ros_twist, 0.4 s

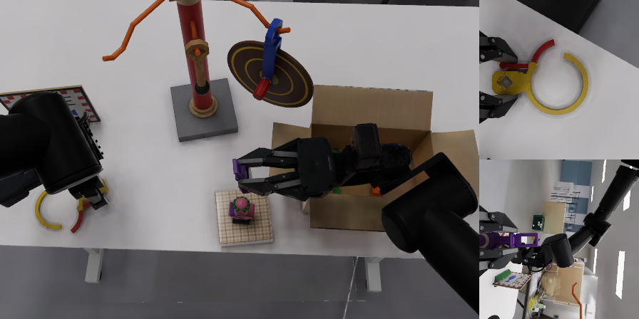R 398 44 221, -17 99 2, 98 16 14, 24. L 421 339 10, 0 0 -100, 83 56 0, 49. Camera 137 33 861, 40 4 -91, 9 -100 0

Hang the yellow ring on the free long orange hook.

right_twist: {linear: {x: 0.000, y: 0.000, z: 0.000}, angular: {x: 0.00, y: 0.00, z: 0.00}}
right_gripper: {position: 0.000}
left_twist: {linear: {x: 0.002, y: 0.002, z: 0.000}, angular: {x: 0.01, y: -0.01, z: 0.00}}
left_gripper: {position: 0.000}
